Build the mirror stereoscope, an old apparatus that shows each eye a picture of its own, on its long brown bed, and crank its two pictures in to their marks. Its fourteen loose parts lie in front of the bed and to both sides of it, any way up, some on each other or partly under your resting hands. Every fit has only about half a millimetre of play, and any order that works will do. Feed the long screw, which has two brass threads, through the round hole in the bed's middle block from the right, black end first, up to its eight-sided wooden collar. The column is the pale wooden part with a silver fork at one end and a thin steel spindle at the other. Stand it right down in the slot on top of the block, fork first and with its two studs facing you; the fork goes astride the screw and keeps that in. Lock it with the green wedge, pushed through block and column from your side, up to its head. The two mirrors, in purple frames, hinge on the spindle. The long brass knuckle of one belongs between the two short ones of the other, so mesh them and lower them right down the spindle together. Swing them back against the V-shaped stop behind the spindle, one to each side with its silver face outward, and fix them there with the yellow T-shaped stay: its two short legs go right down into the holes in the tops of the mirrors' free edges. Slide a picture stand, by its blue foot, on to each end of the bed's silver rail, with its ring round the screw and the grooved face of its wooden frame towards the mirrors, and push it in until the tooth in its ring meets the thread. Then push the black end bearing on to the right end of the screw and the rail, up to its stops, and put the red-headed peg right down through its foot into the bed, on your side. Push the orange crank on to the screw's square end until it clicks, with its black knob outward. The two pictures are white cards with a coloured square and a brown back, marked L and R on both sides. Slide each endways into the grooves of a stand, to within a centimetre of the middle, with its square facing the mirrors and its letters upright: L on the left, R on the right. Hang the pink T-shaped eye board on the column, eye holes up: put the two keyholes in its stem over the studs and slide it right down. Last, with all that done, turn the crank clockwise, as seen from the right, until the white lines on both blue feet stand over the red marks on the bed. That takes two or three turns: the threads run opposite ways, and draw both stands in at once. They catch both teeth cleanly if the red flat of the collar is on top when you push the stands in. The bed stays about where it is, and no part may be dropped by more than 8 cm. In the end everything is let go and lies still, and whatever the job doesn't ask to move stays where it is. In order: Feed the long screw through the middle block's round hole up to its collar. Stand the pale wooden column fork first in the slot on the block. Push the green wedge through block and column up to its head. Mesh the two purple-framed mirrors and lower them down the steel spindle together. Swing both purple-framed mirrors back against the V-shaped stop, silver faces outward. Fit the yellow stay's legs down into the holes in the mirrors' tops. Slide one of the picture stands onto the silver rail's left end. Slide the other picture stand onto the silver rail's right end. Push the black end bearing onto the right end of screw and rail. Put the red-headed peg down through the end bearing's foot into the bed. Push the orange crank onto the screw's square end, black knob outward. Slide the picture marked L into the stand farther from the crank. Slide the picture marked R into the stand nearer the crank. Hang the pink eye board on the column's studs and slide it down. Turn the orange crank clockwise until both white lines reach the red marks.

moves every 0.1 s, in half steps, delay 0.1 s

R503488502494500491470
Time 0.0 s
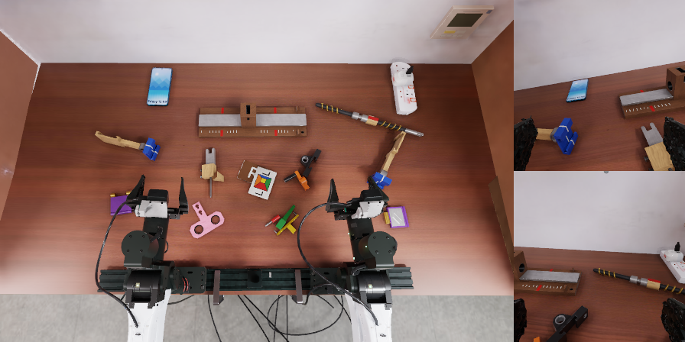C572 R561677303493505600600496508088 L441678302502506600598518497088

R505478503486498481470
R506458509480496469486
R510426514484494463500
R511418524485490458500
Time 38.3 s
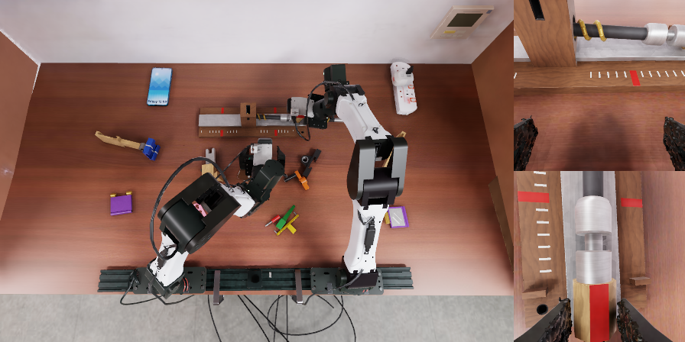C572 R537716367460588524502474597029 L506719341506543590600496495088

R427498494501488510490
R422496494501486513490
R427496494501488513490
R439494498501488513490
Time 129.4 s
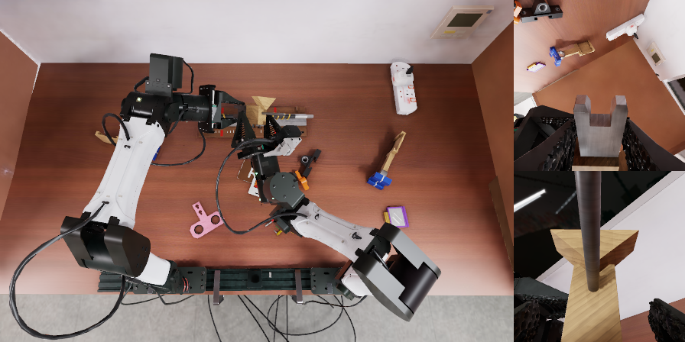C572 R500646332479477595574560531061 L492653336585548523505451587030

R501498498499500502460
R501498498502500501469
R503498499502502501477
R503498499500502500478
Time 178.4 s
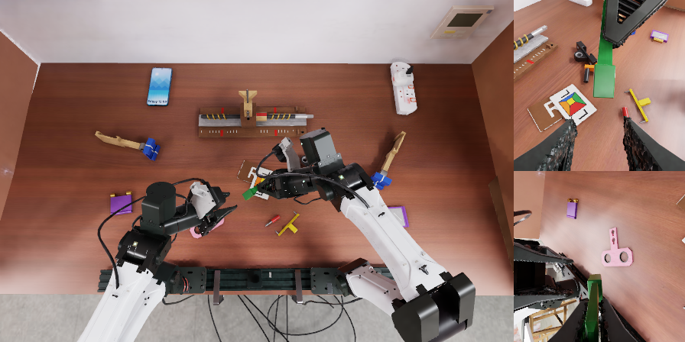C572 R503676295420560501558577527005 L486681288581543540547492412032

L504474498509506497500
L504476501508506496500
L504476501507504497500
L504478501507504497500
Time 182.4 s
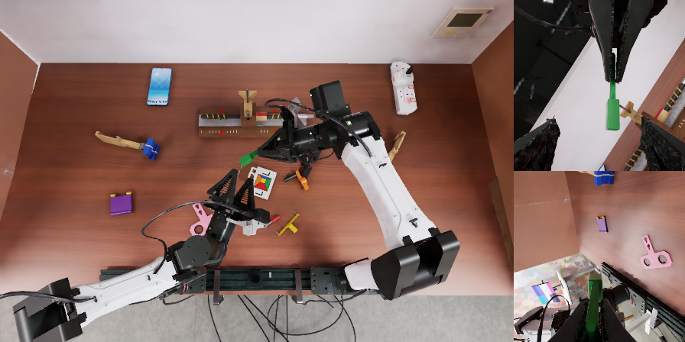C572 R502659312413550495550586491004 L493660299536488592554584490056

L485536504496492509500
L484530502496494507500
L484528502497494505500
L486528500495494504500
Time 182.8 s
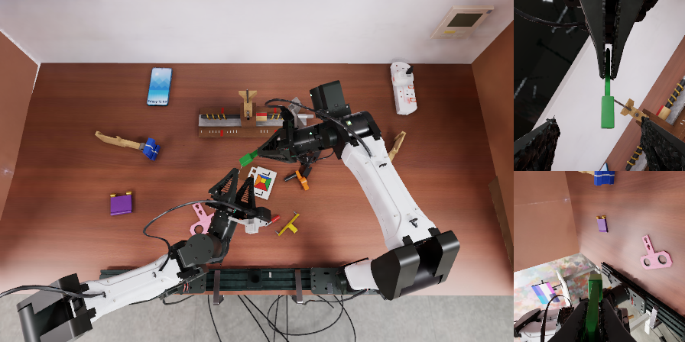C572 R502659312413550495550586492004 L493661300535488593552585491056

L486530500495494504500
L488524499495494504500
L493514500
L497506501
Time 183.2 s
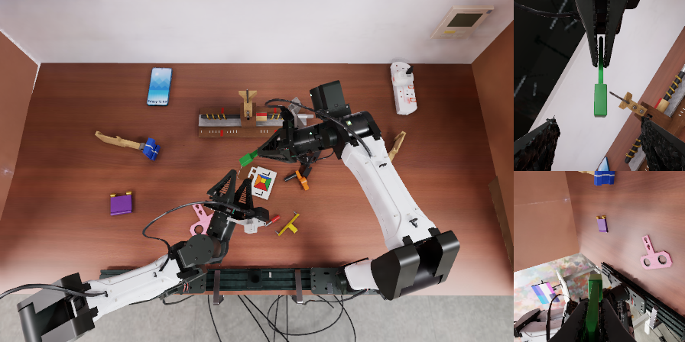C572 R502659312413550495550586492004 L492664300533490594550586491056

hold
L501504498
hold
hold
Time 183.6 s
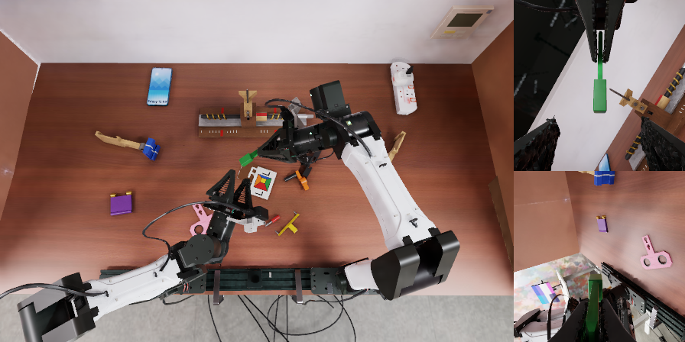C572 R502659312413550495550586492004 L491665300532491594550586491056

hold
L516486501496496495500
L531472504491492492500
L530462520492486490500
L517456536494480487500
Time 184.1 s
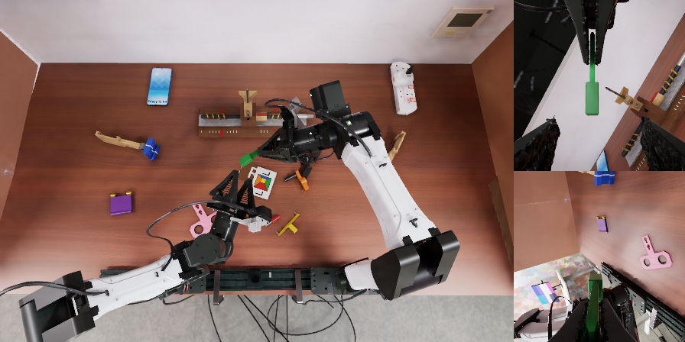C572 R502659312413550495550586492004 L494665301530495595549586489056

L513464542498486489500
L514468541502494489500
L514470533504500491500
L515472527504504491500
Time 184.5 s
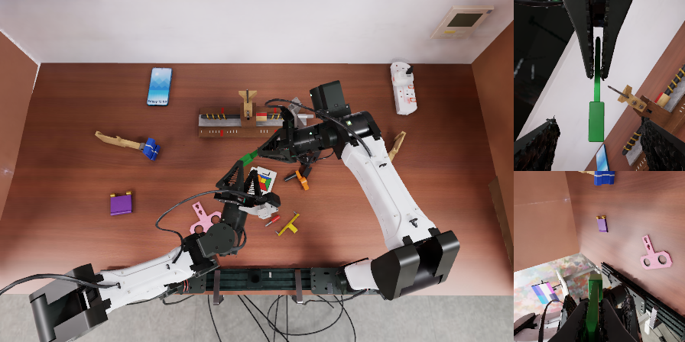C572 R502659312413550495550586492004 L495664306523497597551585490056

L518468524506506492500
L514474519504504493500
L509480511505502496500
L506484506504500498500
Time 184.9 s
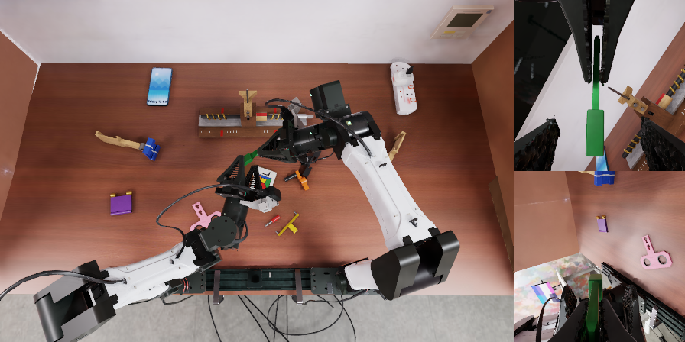C572 R502659312413550495550586492004 L496664309523498597551585490056

L501490506503500499500
L498494506503498502500
L499494504
L499494504
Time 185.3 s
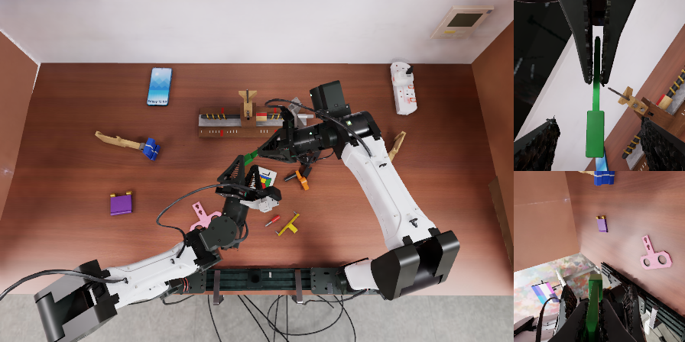C572 R502659312413550495550586492004 L496664309523497597552585490056

L499496504
L499496504
L499494504
L499494504
L499496504
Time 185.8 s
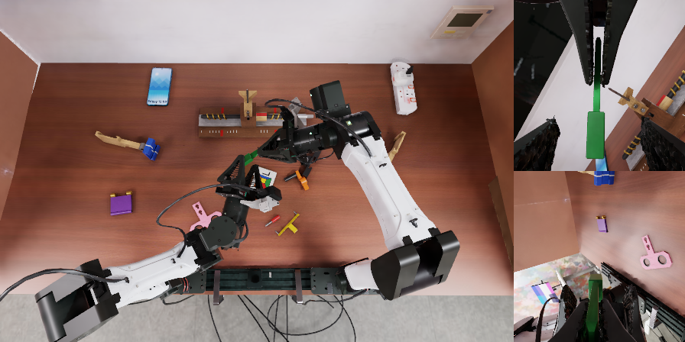C572 R502659312413550495550586492004 L496664309523497597552585491056

L501496503
L501496503
L502496501
L502496501
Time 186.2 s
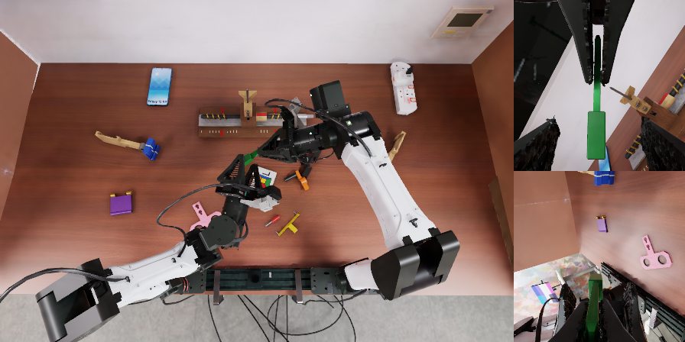C572 R502659312413550495550586492004 L496664310522497597550586492056

L502496501
L500496500
L500494500
L500496500
L500494500
L500496500
L500496500
L502496501
L502496501
L500496500
L502496501
L502496501
L503496499
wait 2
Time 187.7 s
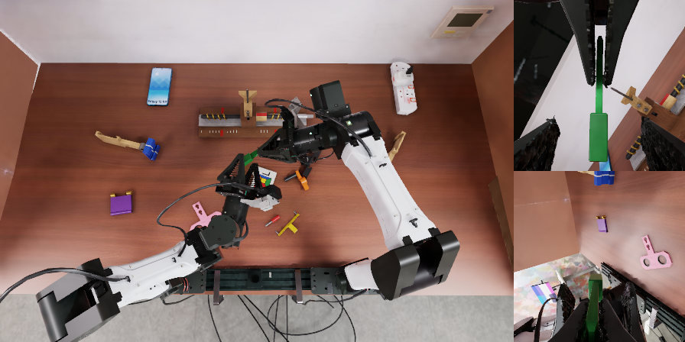C572 R502659312413550495550586492004 L496663310522496597551586492056

hold
L501500498498502499460
L501500498498502499460
L501500498500502500464
L501498498500500500482
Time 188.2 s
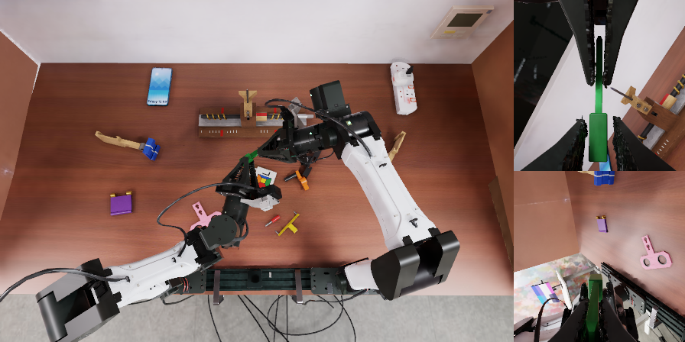C572 R502659312414550495550586492004 L496663310522496597550586492014

L501500498500502500489
L501500498500502500489
L501500498500502500489
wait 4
R500500500499500502514
R500502500499500502514
R500502500499500502510
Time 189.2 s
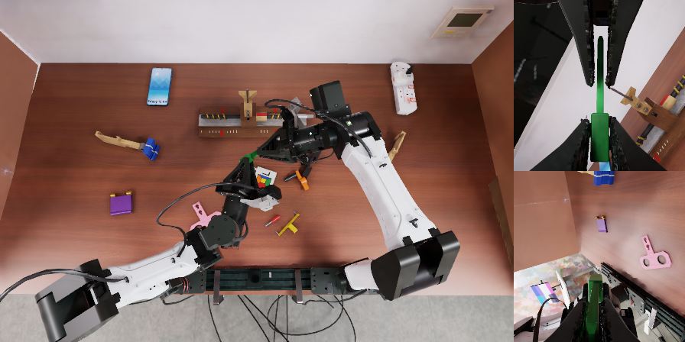C572 R502659312414550495550586492012 L496663310523496597551586491011

L497504501
L496504502
L496504502
R522502507497502498500 L496504502
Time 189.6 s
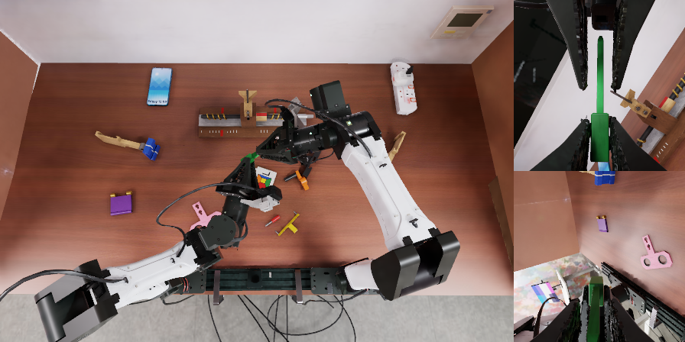C572 R502659312413550495550586492017 L496663310524496597551586491011

R539502514495502497500 L496504502
R547500519498502496500 L496504502
R533502527 L496504502
R532488514507498500500 L496504502
